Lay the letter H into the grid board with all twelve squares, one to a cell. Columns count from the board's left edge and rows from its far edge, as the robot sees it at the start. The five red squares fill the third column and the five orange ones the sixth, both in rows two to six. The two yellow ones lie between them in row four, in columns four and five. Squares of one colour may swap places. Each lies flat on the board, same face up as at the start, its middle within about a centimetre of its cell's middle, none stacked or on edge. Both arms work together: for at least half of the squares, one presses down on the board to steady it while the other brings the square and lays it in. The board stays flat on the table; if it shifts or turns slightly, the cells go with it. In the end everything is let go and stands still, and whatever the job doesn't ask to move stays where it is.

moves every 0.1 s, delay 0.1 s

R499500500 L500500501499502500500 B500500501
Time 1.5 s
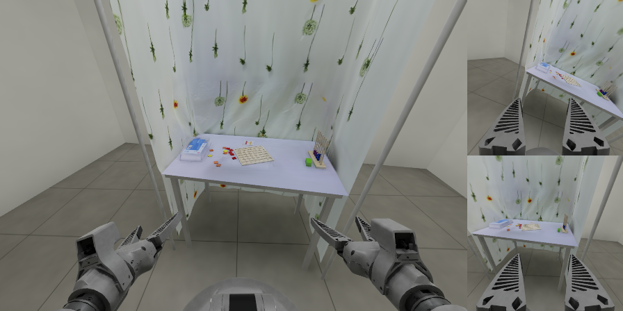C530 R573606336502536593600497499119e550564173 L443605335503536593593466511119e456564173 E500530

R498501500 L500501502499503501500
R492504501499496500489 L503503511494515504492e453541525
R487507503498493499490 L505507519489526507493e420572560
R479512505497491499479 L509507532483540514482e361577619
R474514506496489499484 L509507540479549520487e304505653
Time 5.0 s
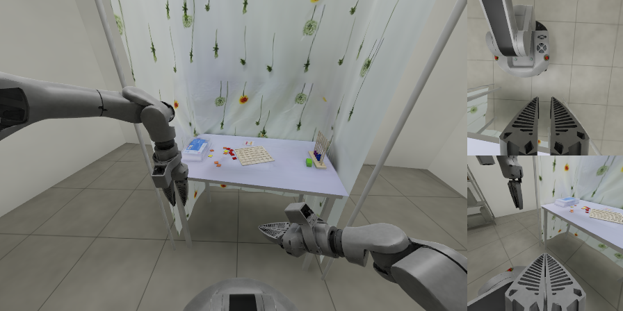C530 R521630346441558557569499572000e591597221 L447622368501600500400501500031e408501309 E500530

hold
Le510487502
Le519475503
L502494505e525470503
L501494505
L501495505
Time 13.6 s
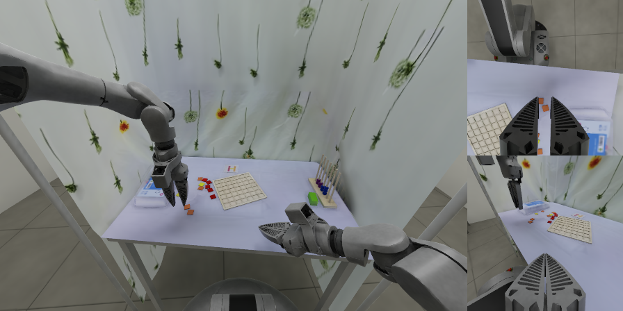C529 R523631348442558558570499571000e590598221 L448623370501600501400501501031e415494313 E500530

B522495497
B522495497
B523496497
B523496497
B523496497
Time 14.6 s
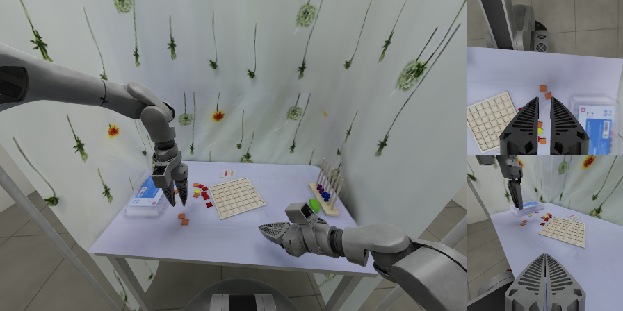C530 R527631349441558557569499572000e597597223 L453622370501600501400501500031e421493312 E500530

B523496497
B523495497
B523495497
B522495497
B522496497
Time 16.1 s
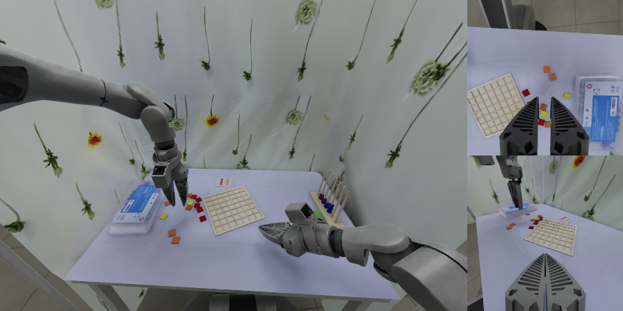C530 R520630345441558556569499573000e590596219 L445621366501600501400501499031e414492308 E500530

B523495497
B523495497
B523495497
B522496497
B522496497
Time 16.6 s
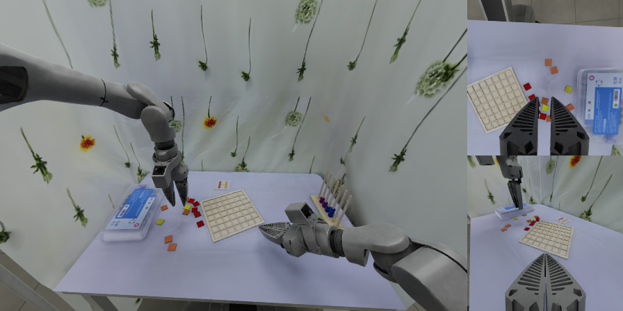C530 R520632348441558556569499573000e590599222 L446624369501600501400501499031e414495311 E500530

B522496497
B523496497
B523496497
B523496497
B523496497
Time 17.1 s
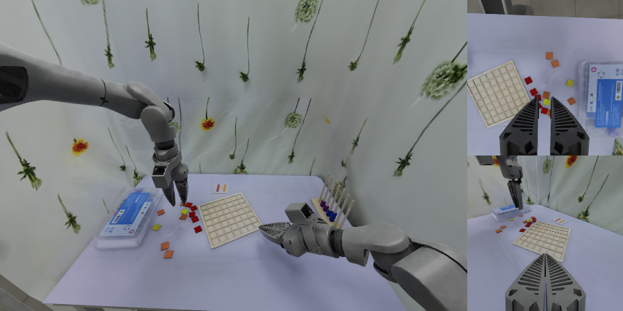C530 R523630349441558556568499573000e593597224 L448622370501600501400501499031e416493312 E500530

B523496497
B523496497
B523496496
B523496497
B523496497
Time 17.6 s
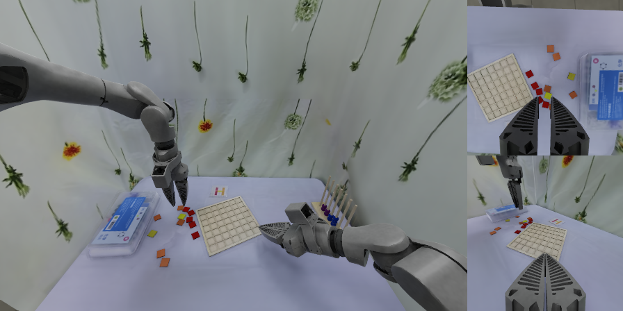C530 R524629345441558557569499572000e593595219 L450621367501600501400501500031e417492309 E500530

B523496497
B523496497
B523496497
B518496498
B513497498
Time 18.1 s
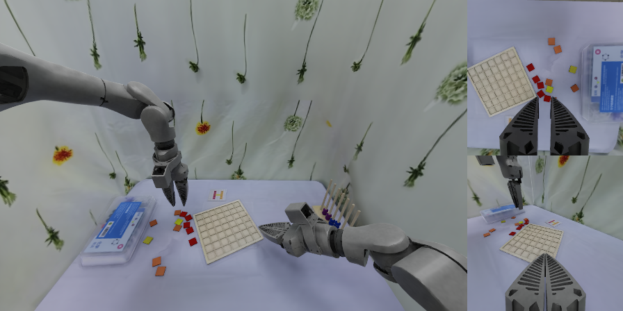C530 R524631347441558557569499573000e593598221 L449623368501600501400501499031e417494310 E500530

B508497499
B505498499
hold
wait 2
R500503501 L503509495500495501500
R500505502 L506518490500489501500
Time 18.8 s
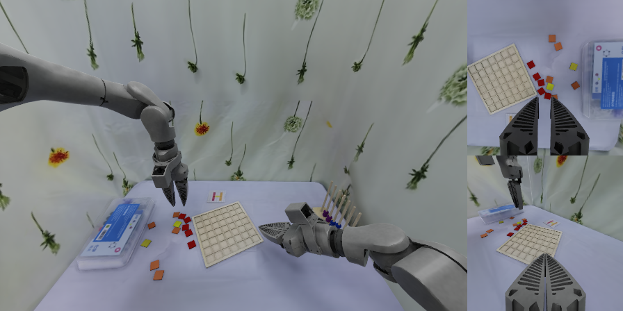C530 R526632345441558557569499572000e596598219 L452624366501600501400501498031e419495308 E500530

R501514505 L513537481500478500500
R501512504 L510535481500479500500
R503516506501500500500 L512543475499475500500
R502511504 L510534481500479500500
R502517502 L506524481499483501500
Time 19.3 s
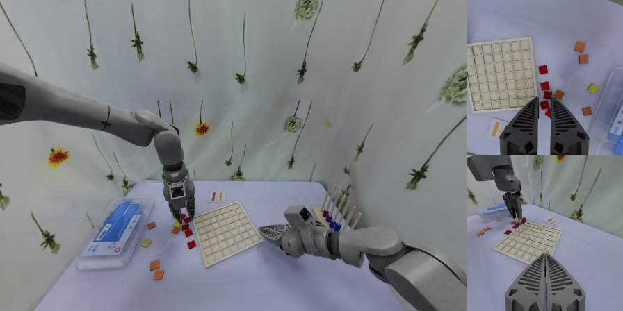C530 R526637347440557557569499573000e595598219 L458640358501600501406501465031e416499308 E500530

R501522502 L507513485499485500500
R502519502 L504509490500490500500
R501511501 L500507495500497500500
R500505500 L499504498
R500502500 L499502499
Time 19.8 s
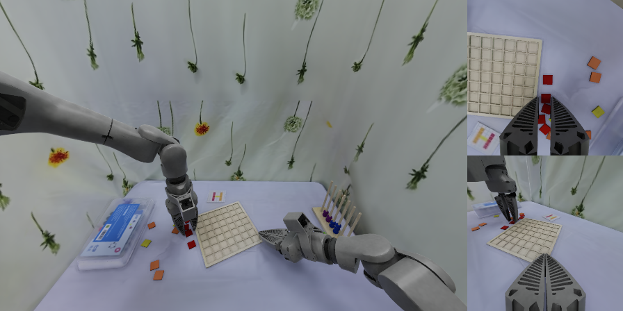C530 R527644347440557557569499573000e595598218 L460645353500600501414501449031e415502308 E500530

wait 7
L499501499
L499502497
L499502497
L500503499
L500503501
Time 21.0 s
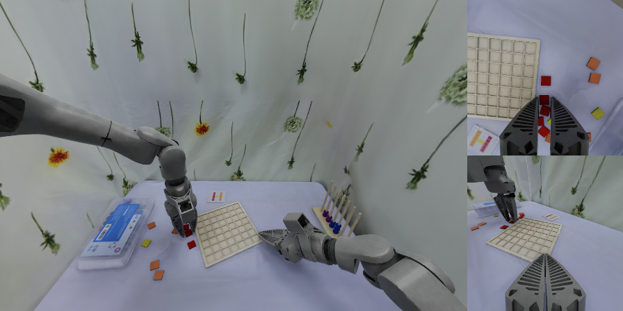C530 R527644347441557557569499573000e595598218 L460646352500600500413501450031e415502308 E500530

L500502500
L500501501
L500501501
L500501501500499501489
L500501501500499501489
L500501501500499501493
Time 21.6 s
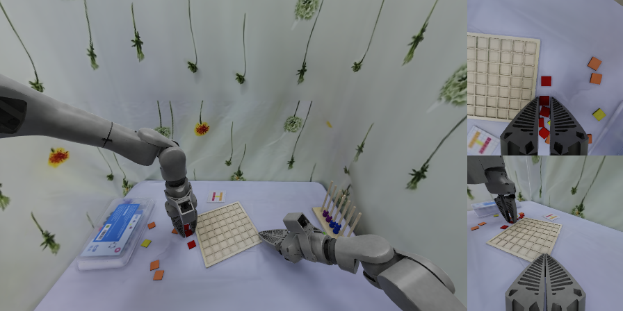C530 R527644347441557557569499573000e595598218 L460647352500600501414501450025e415503309 E500530

hold
hold
hold
R499501500 L501493499
R499502501 L502485499
R499502501 L515482496500501500500
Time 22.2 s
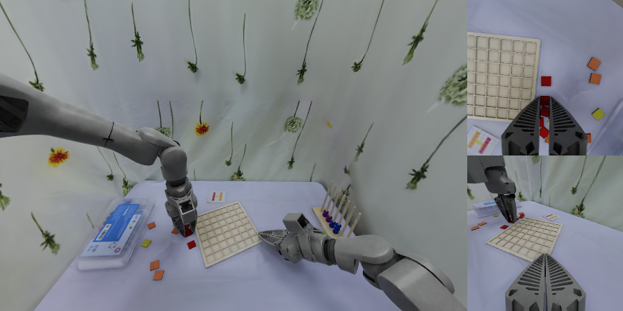C530 R526644347441557557569499573000e595598218 L460646352499600500414499450022e416502309 E500530

L527484494501502499500
R499501501 L540489488501504500500
L548493485500504500500
R500501501 L551497483500505500500
R500502501 L550501481500505501500
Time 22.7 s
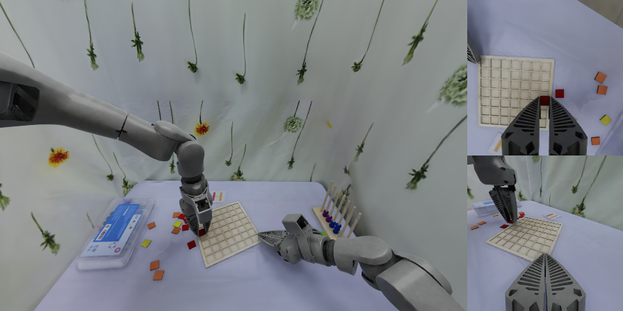C530 R526645347441557557569499573000e595598217 L477640347500600501411501454022e422499311 E500530

R500503501 L543505482500504501500
R500503500 L535508485499503500500
R501503500 L522509490
R501503500 L514508495500501500500
R501502500 L507507498
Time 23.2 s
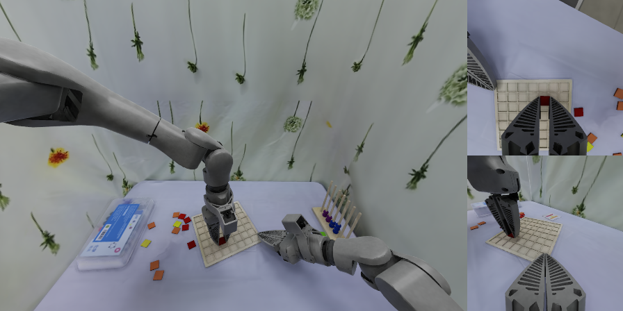C530 R526645348440556557568499573000e595598217 L493643341500600500409500459022e433501316 E500530

R501503500 L504505499
R501503500 L502502501
R501502499
R501502499
R501502500
R501502500
R501502500
R501503499
R501503499
R501502500
R501502500
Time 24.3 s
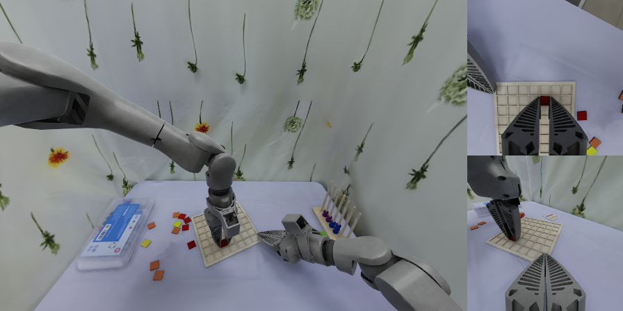C530 R526645348440556557568499573000e595598217 L494645341500600501409500459022e435502317 E500530

R501502500
R501503500
R501503499
R501502499 L500501500
R501502500 L499502500
R501502500 L499502500
R501502500
R501503499 L499501500500500500510
R501503499 L499501500500500500510
R501502500 L499501500500500500507
R501502500
R501502500
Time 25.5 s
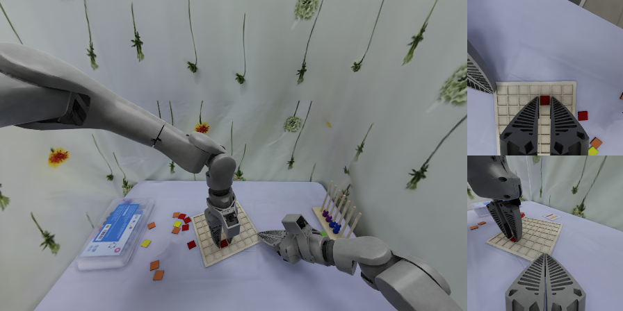C530 R526645348440556557568499573000e595598217 L494646341500600501409500459031e434502317 E500530

R501503500
R501503499 L498495501500499500500
R501502499 L497489502500498500500
R501502500 L485487510499491500500
R501502500 L475488518500485500500
R501502500 L461491530501477500500
R501503499 L451494534500472500500
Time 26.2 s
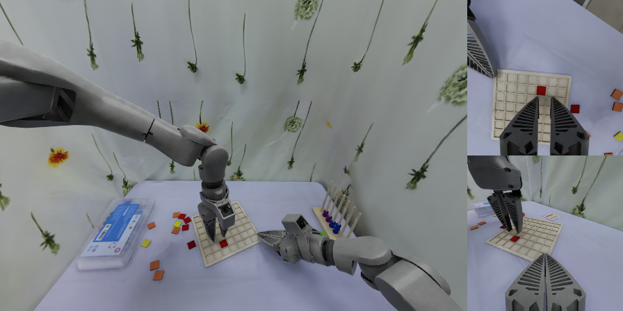C530 R526645348440556557568499573000e595598217 L485642347500600501418500443031e428501315 E500530

R501503499 L446496537500469500500
R501502500 L446498537500469500500
R501502500 L446500536500470500500
R501502500 L446502535500470500500
R501503499 L455505528499475500500
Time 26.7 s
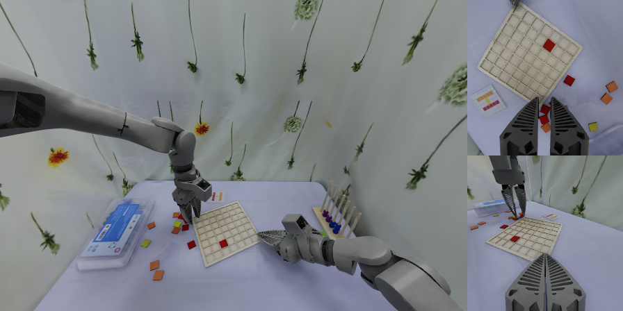C530 R526645348440556557568499573000e595598217 L461641364500600501453501412031e419503311 E500530

R501503499 L464508523499479500500
R501502500 L480510514500487500500
R501502500 L489510507500493500500
R501502500 L498507502500497499500
R501503499 L501505501
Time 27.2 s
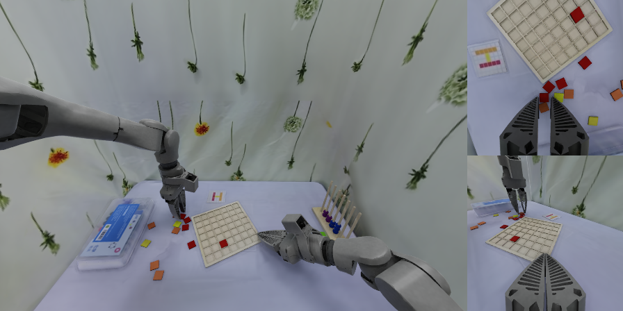C530 R526645348440556557568499573000e595598217 L447645373499600501477500403031e417507311 E500530

R501503499 L503502500
R501502500 L502500500
R501502500 L503499500
R501502500 L503499500
R501503499 L503499500
R501503499 L503499500
R501502500 L502499500
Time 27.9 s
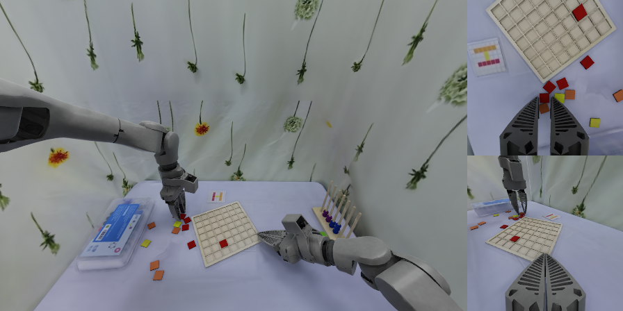C530 R526645348440556557568499573000e595598217 L447646373499600501477500403031e417508312 E500530

R501502500
R501502500
R501502499
R501503499
R501502500
R501502500
R501502500 L500502501
R501503499 L501503501500498500500
R501503499 L501503500
R501502500 L500503500
R501502500 L500503500
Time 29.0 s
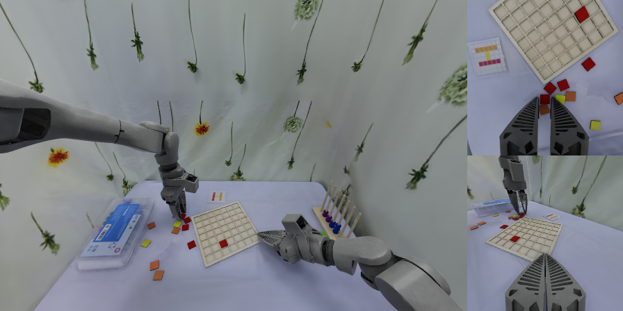C530 R526645348440556557568499573000e595598217 L448647373500600501479501402031e417509312 E500530

R501502500 L500502500
R501503499 L500501500500500500489
R501503499 L500501500500500500489
R501502500 L500501500500500500494
R501502500
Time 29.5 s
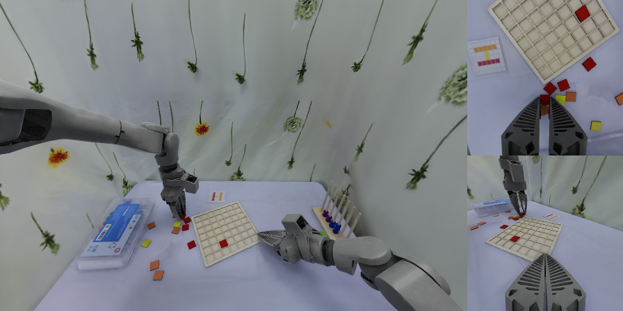C530 R526645348440556557568499573000e595598217 L448647373500600501479501402022e417509312 E500530

R501502500
R501503499
R501503499 L502493499500501500500
R501502500 L503485498500502500500
R501502500 L513483493500509500500
R501502500 L522485488500515500500
R501503499 L535491479500524501500
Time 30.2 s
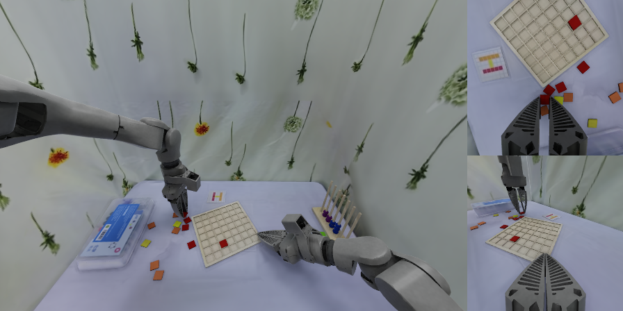C530 R526645348440556557568499573000e595598217 L453642370500600501469501405022e418505311 E500530

R501503499 L544494474500529501500
R501502500 L548497470499531500500
R501502500 L547499471499530500500
R501502500 L547501471500530501500
R501503499 L548502471500531501500
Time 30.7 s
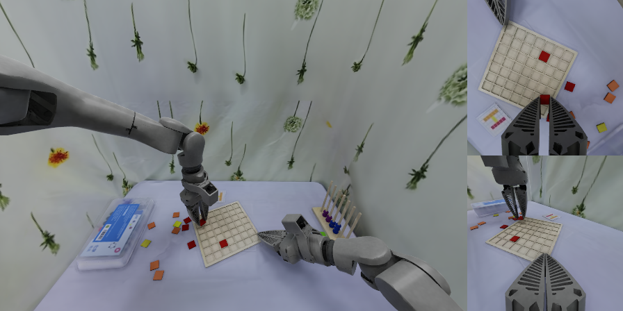C530 R526645348440556557568499573000e595598217 L474641358500600500431500428022e424502313 E500530

R501503499 L542503476500527500500
R501502500 L534506480500522500500
R501502500 L520509486500513500500
R501502500 L512509491500508500500
R501503499 L505508496500504500500
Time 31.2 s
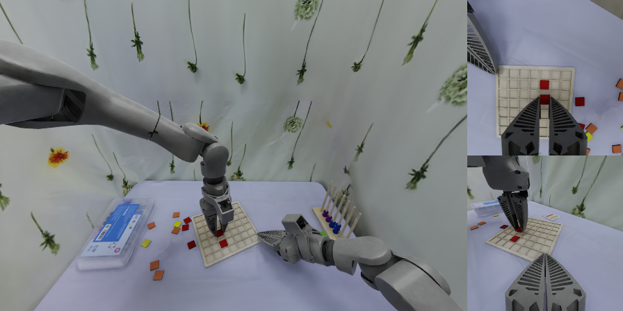C530 R526645348440556557568499573000e595598217 L490643349500600501410500456022e433501317 E500530

R501503499 L502507497
R501502500 L499504499
R501502500 L499502500
R501502500 L498502500
R501503499 L498501500
R501503499 L498501500
R501502500 L498501500
R501502500
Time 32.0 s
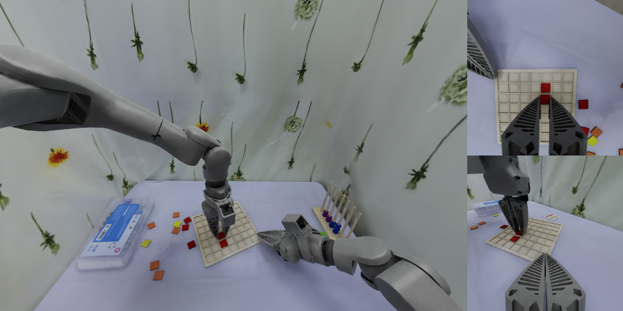C530 R526645348440556557568499573000e595598217 L491645348500600501409501458022e434503317 E500530

R501502500
R501503499
R501503499
R501502500
R501502500
R501502500
R501503499 L500501500
R501503499 L499503499
R501502500 L499502499
R501502500 L500502499
R501502500 L501501499500500500510
R501503499 L501501500500500500510
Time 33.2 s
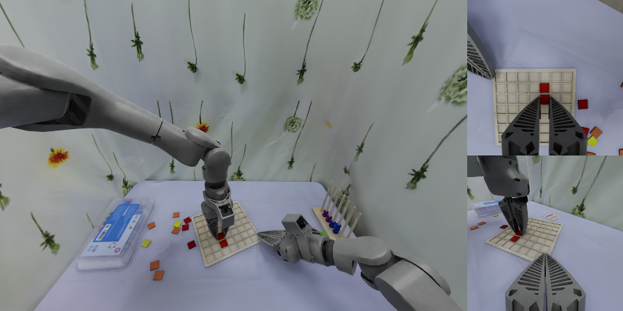C530 R526645348440556557568499573000e595598217 L491646348500600501409500459023e434503317 E500530

R501503499 L500500500500500500507
R501502500
R501502500
R501502500
R501503499 L500494500500502500500
R501503499 L499488499500503500500
R501502500 L492487498500514500500
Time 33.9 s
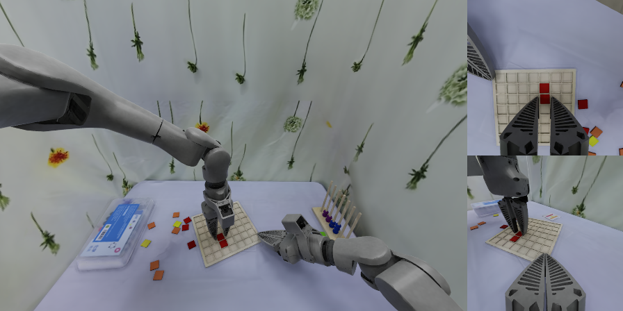C530 R526645348440556557568499573000e595598217 L491645348500600501408500460031e434502317 E500530

R501502500 L485488497500524500500
R501502500 L477492493499535500500
R501503499 L474493493499543500500
R501503499 L472496491499545500500
R501502500 L471497490499545500500
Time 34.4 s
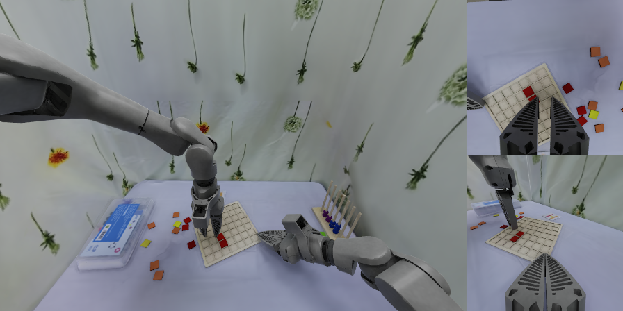C530 R526645348440556557568499573000e595598217 L480641345500600502403500524031e428498314 E500530

R501502500 L470499488499545500500
R501502499 L471500489499545500500
R501503499 L477503488498538500500
R501502500 L480508487498531501500
R501502500 L487510489498519500500
